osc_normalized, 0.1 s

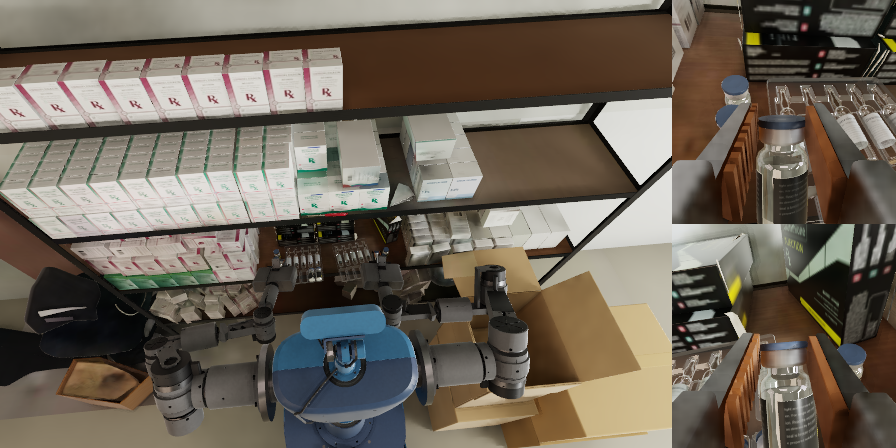R 461 -168 105, 96 -1 -28, -5 -99 -14, 20. L 468 188 99, 86 -12 -49, -9 -99 9, 19. Camera -175 25 1278, 56 -4 -83, -9 -100 -1

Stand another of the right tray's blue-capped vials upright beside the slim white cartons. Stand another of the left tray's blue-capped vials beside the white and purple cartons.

[-0.007, -0.031, 0.001, 0.013, -0.072, -0.024, 0.57, -0.002, 0.017, -0.003, -0.021, -0.060, -0.014, 0.57]
